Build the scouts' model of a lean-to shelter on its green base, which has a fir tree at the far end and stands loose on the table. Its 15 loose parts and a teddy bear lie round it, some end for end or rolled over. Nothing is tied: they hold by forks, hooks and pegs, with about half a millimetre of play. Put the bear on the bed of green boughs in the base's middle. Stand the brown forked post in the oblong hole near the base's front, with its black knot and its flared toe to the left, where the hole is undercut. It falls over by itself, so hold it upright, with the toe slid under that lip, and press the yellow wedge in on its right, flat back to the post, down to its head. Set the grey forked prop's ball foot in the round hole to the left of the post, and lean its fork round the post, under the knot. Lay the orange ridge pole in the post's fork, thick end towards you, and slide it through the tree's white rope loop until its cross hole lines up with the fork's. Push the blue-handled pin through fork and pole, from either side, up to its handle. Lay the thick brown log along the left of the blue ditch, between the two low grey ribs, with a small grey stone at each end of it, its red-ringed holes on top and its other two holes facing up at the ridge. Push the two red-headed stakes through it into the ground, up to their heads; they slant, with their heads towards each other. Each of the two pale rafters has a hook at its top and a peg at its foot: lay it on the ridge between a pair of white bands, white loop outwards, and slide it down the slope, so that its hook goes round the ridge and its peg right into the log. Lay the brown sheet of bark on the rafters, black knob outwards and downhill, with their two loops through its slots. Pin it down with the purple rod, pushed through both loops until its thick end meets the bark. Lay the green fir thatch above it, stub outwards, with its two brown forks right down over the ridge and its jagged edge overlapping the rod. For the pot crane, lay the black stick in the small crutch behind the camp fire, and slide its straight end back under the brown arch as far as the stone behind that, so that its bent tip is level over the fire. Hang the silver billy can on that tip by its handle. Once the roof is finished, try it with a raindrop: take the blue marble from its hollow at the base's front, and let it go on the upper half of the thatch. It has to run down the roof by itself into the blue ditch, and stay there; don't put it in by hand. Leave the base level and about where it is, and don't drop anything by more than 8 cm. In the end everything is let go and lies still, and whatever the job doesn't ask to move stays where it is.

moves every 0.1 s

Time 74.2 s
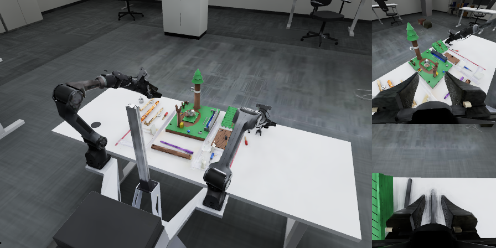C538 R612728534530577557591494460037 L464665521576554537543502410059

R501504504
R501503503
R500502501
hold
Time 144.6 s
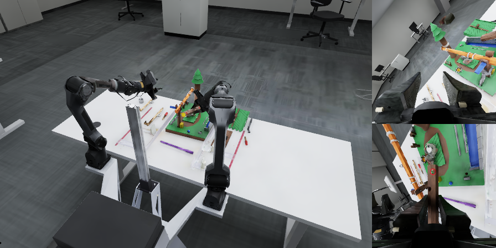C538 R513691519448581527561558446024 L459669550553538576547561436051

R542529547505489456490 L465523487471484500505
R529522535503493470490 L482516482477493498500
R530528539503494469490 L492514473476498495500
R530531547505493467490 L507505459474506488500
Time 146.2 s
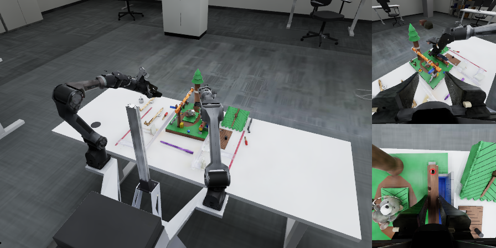C538 R535718548516595527593495463024 L464664522576553538544501410059

R498496506503499499490 L500501498
R498495506504499499490
R498495505503499499490
R498496503
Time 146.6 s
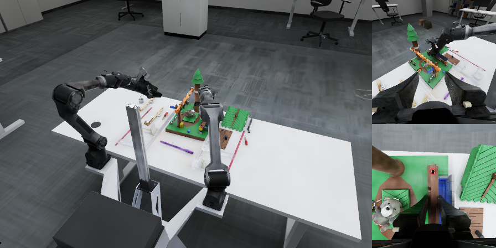C538 R535718549517594530593495464024 L464664521576553537543501410059

R499497501
R499498501
R500498500
R500498500
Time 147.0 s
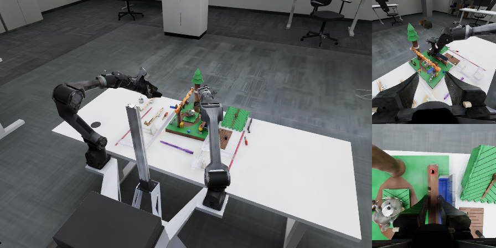C538 R534718549517594530593495464024 L464664522576553537543501410059

R500498500
hold
hold
hold
hold
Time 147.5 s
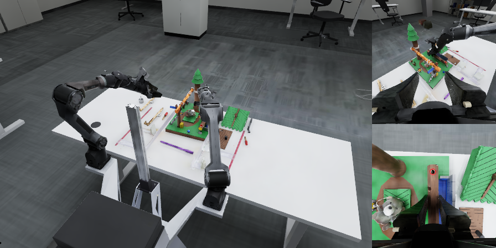C538 R534718549517594530593495464024 L464664522576553537543501410059

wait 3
R501502500
R503503499501501499490
R502503499
R502502499
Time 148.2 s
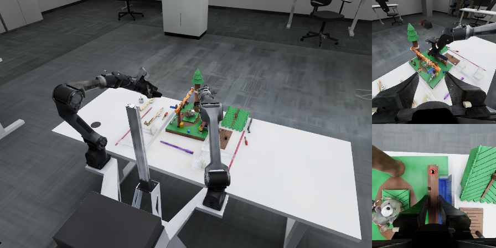C538 R535718549518594531593495463024 L464664522576553537543501410059

hold
hold
R500504500
R500507500
R500506500
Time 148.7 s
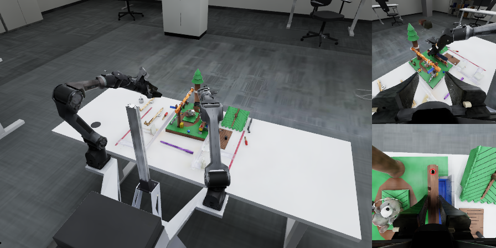C538 R535718549518593531593495463024 L464664522576553537543501410059

R500508500
R500510499
R500513499
R500515499
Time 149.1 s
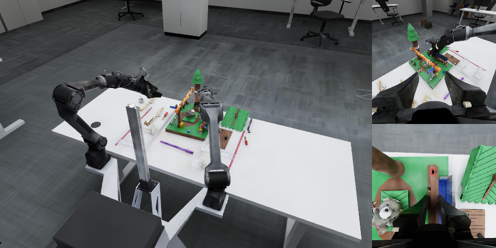C538 R535719549518593532593495463024 L464664522576553537543501410059

R500513499
R500510499
R500508498
R500507499
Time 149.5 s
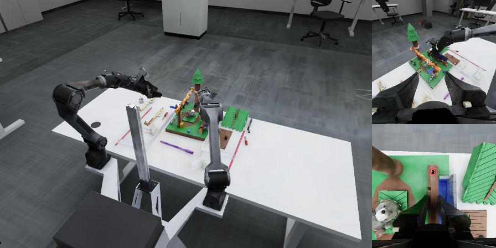C538 R535721549518593532593495463024 L464664522576553537543501410059

R500507499
R500506499
R500505499
R499505499
R500504499
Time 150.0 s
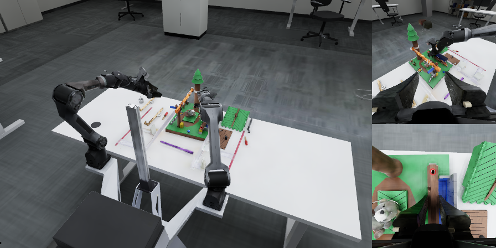C538 R535721549518593532593495463024 L464664522576553537543501410059

R500504499
R500504499
R500503499
R500503499
R500503499
R500503500
R500503499
R500502499
R500502500
R500502500
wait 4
R500498500 L496497510499496500500
R500495501501501500490 L491495519497493501500
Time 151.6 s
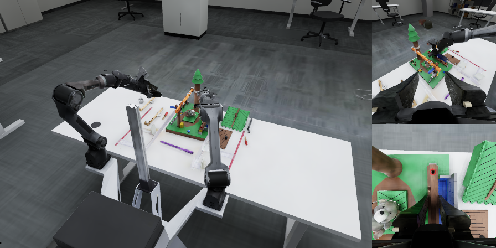C538 R535721549518593531593495463024 L464664523575553538545501410059

R500495501501501500518 L485499535490486503494
R500495500501500500518 L482507545483480506494
R498486497501500500514 L484521545477477509492
R496472494 L486531541475476511494
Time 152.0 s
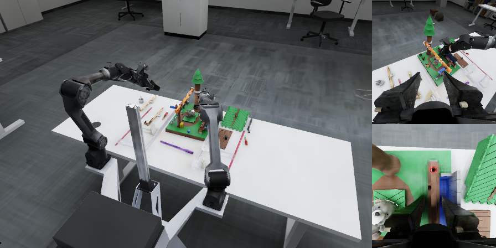C538 R534723548518594530593494463040 L459665536563565543562491422050

R496455485502498502500 L489535532477478511493
R494440479502495503500 L492534526480480511500
R488428466504484508505 L495538526482478512493
R484424457506475511505 L496543529483475514495
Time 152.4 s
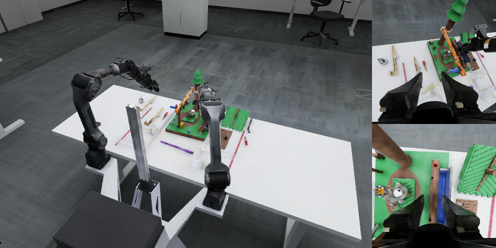C538 R531709541510594532596499473043 L456676545543582539580485443042

R483424449512471513507 L500555531485474516493
R482423449518470512500 L503564531486475517495
R484424447524472509506 L512572520487484516500
R485424445529475506500 L518576509487491515500
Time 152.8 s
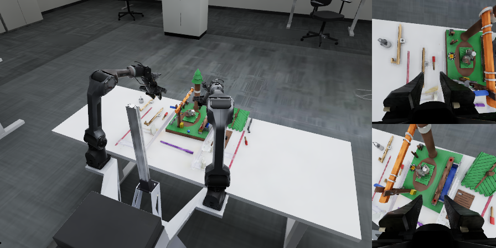C538 R526688523484588545599515506051 L458697554517593532594495466036

R490428442533480502506 L516570502489497512500
R494432440537484498500 L511563501491499510500
R500444445535490495506 L508546501495500506500
R503453450533494492500 L507534501498500503500
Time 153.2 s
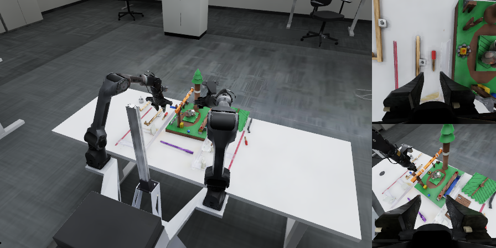C538 R523671504474568569596508528058 L461716553506598521594501467036

R505466462526498493500 L508520501
R506474470520500493500 L509512502502501499500
R504481483513501496500 L507507501
R503485491508501498500 L505504501
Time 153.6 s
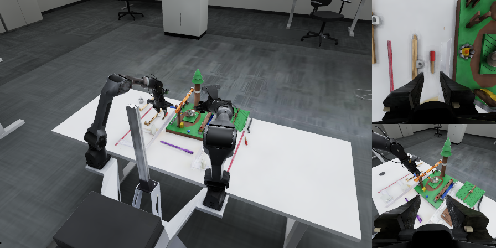C538 R525666496477556579595497530059 L463719554506597522594501467036

R501487496505501500500 L503504500
R501489497504501500500 L503504500
R501489497504501500500 L502504500
R500489497504500500500 L502504499
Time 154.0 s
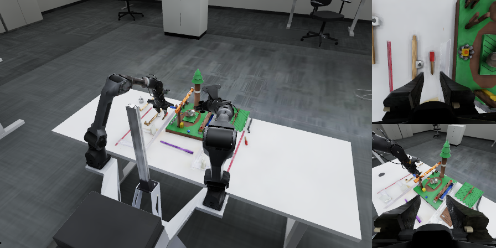C538 R525664495478555581596496529059 L463720554507597522594501467036

R500491497503500500500 L502503499
R500495498 L501503499
R499498499 L500502499
hold
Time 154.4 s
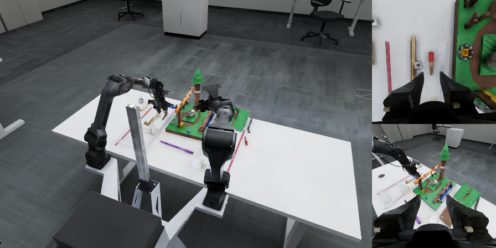C538 R525663495478553582596495529059 L464720554507597523594501466036

hold
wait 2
L500508502
L500514504
L500518505
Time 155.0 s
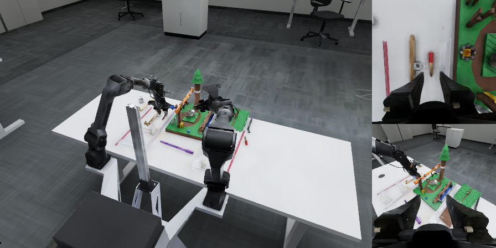C538 R525663495478553582596495529059 L464723554507597523594501466036

L500516505
L500513505
L500510505
L500508505
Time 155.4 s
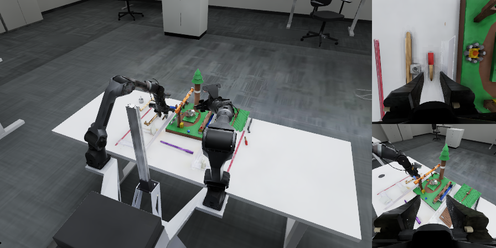C538 R525663495478553582596495529059 L464728555506597522594502466036

L500507505
L500504505
L500503505
L500503506
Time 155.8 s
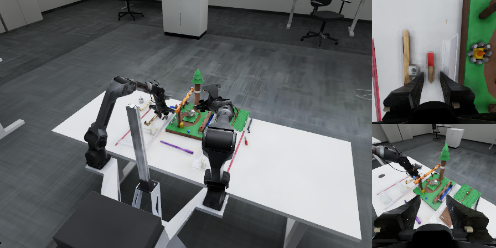C538 R525663495478553582596495529059 L464730555506597522594502466036

L500502506501500500479
L500500505501500500479
L500499504501500500489
L501499503
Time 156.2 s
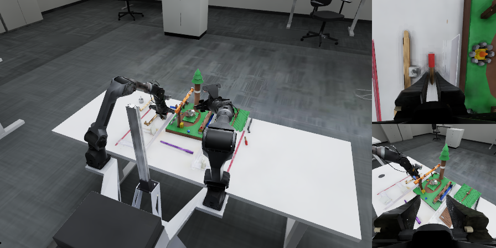C538 R525663495478553582596495529059 L464731556506597522594502466016

L501499503
L501499503
L501499503501500499484
L500499502501500500484
L500499501500500500494
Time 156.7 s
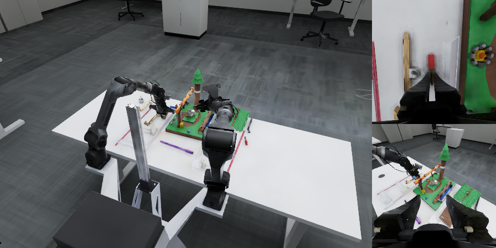C538 R525663495478553582596495529059 L464731556506597523594502466007

L500499501500500500494
L500499500500500500494
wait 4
R492503504497498503500 L499488499
R485507509493496506500 L499477499
R469516517484493513491 L494454500503499497494
R456525523477490517491 L490435503507498494494
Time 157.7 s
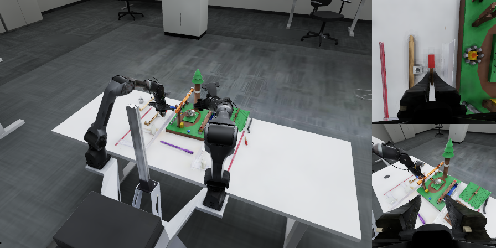C538 R520665499471558576595506532053 L464723557507597525594502467007

R447534524470490518486 L485428503511497491494
R443541522467491517490 L481430500513497491494
R448541515468494513489 L487449493516500489494
R455539510471496510494 L496464489520502486494
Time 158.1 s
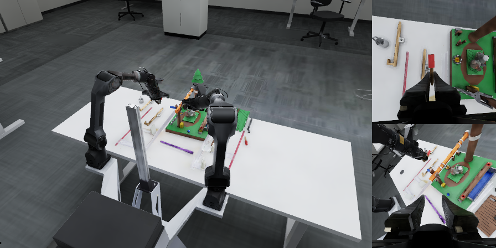C538 R503678506452573549588536532038 L459702557517590540595496469007

R467530505478497505495 L509485480524507482494
R476523502483498503500 L517497473526511479494
R487513500491498501500 L522502459526515476494
R493506499496499500500 L524500448525517474494
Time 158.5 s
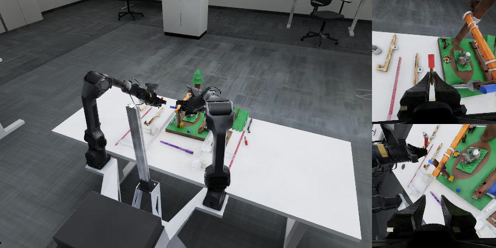C538 R496686507448578535585545526035 L462703547540572558589486456007

R496502500 L526493434522520472494
R497501500 L527487424520522471494
R498500500 L533484422514523473494
R498501500 L539483423510525477494
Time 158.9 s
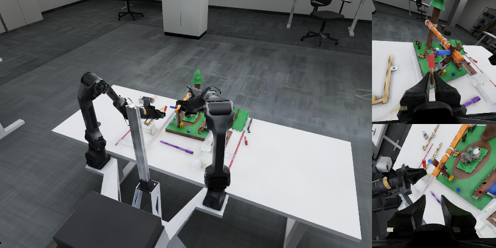C538 R496686507448578535586545526035 L471702523570545555569474433007

L544487437506523484494
L545496449503520490494
L535502465501514495494
L527502475500510497494
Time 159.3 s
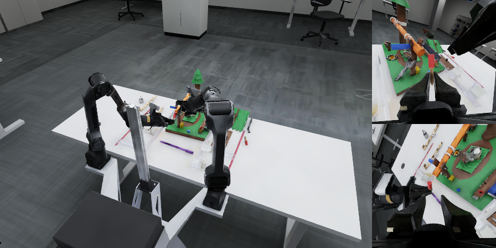C538 R496686507449579534586544527035 L483701507584536540551470420007

L516499487500506498494
L509497493500503498494
L505497497
L503498498
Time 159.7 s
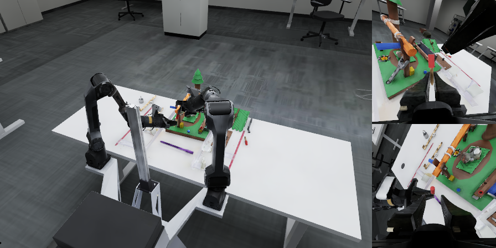C538 R496686507449579534586544527035 L486701505586535537548469418007

L503498498
L502498498
L502498499
L501498500
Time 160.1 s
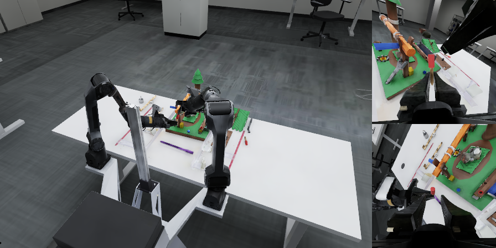C538 R496686507449579534586544527035 L486701505586535537547469418007

hold
hold
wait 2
R495505503
R491509506
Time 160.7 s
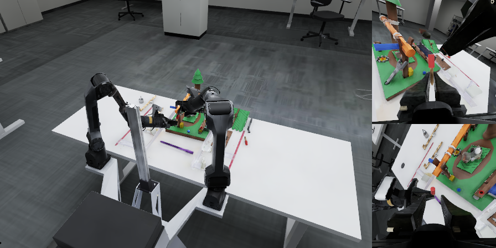C538 R495687507448579533585544527035 L487701505586534537547469418007

R489511507500499500500
R492509509
R493507509
R495505508
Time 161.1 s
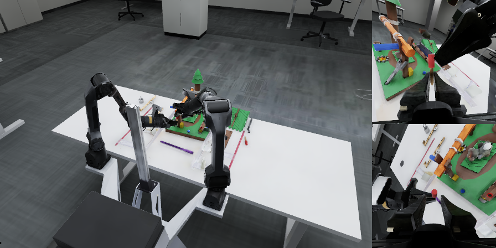C538 R491691508448580531585545528035 L487701505587534536547469418007

R495504508
R496504507
R496504507
R496503507
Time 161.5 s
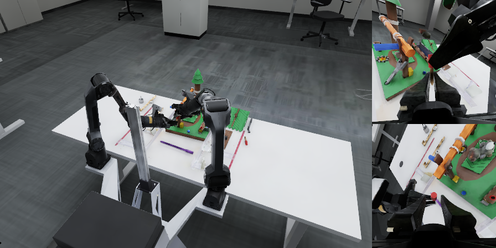C538 R490693509448579531585545527035 L487701505587534536547469418007

R498501506502501500486
R500499505502501500486
R501498504502501500493
R501498504
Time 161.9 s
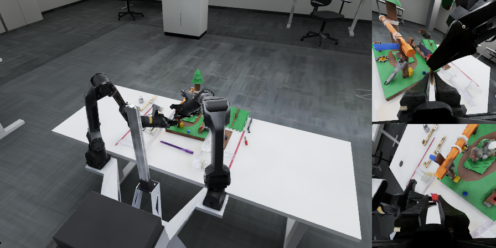C538 R489693509448579531585545528021 L487701505587534536547469418007

R501498504
R501499503
R500499502501500500479
R500500501501500500479
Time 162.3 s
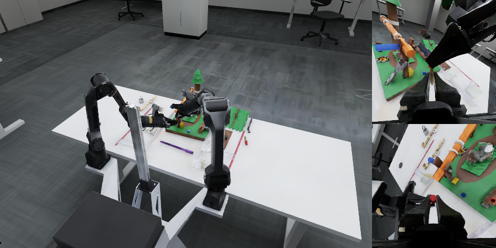C538 R490693511449579533586544528012 L487701505587534537547469418007

R499499499500500500489
R499499499500500500489
R499499499500500500489
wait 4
L500501499500500500518
L500501499500500500518
L490498496500500500514
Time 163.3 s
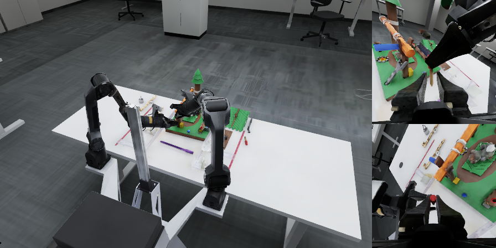C538 R489693510448579533585544528012 L486701505587534536547469418023

L480495494
R502500500 L472492495502498502500
R502501500 L469490498503497502500
R502501500 L467492522507490509500
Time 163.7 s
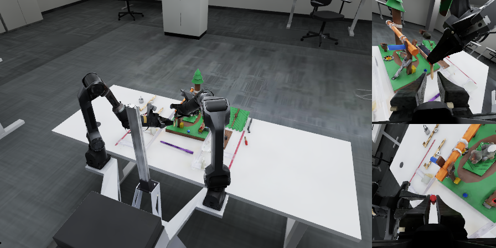C538 R488693510448579533585544528012 L479698504586534538549471418024

R502501500 L465496545511483515500
R512500504502504497490 L458499562512478524510
R521500507503508494490 L452497571511475528510
R539492516509517489490 L451493560504479529513
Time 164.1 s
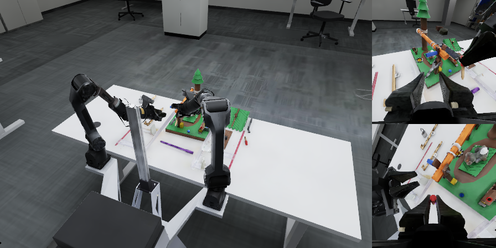C538 R492692511453580538588540525012 L466696523565546561570496429035

R552486524514524486490 L452492546497484528508
R559475537522527486490 L467483522491496520511
R559468547527528487490 L481477504487505514508
R540476535520518491490 L492481495489508506500
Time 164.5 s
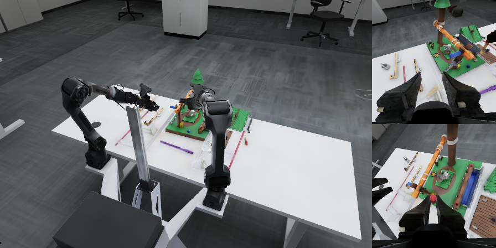C538 R509685522479573565597523506012 L456690531548563560574508433048

R535479542521517493490 L506467485494517499508
R535481554524517493490 L518451477496524492507
R539493566524520491490 L524440474501527489507
R540504569521521489490 L524440474504525487500
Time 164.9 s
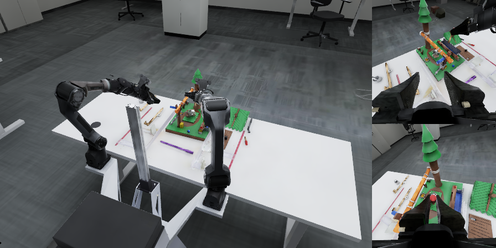C538 R519681540498556583598516491012 L460676526564562545556502417057

R545523561514523486490 L518454478504519490500
R547535553510524485490 L513465483504515491500
R540540538506521485490 L507478489502509494500
R533540527503518487490 L504487493501505496500
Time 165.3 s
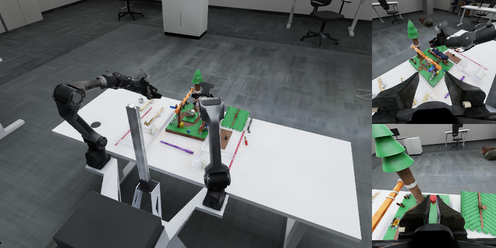C538 R534693555527545585595503468012 L464666522575555537544502410058

R522531517501512491490 L502492496500502498500
R515524511501506494490 L502494497
R508514507501502497490 L501494497
R504509506 L501495497
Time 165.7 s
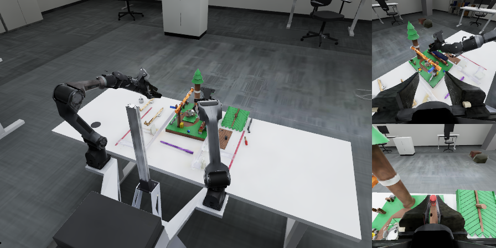C538 R539702558536544582592498461012 L464665522575554537543502410058

R502503505 L501496498
R503500504 L501498499
R503499503
R503499502
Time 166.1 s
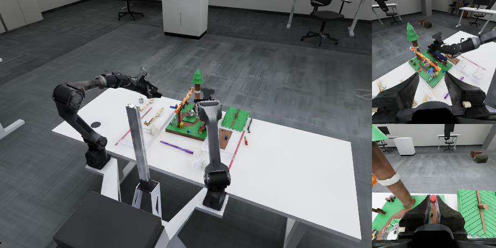C538 R538702559536543583592498461012 L464665521576554537543502410058

R503499502
R503500502
R502500502
R502500501
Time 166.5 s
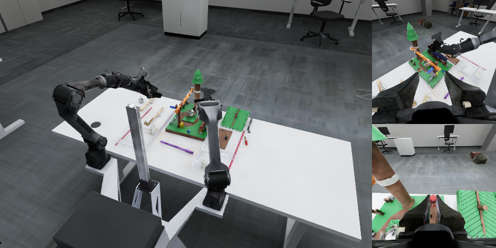C538 R539702559536543583592497461012 L464665521576554537543502410058

R501500501
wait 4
R499502500
R499504500
R499506501500501499490
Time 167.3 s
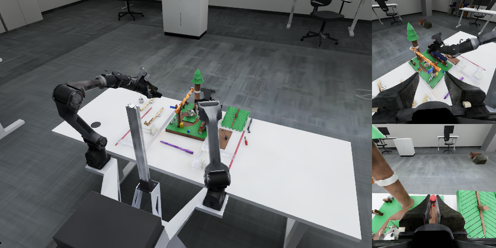C538 R539703559537542583592497461012 L464665521576554537543501410058

R499507501
R498505501
R497503500
R496500500
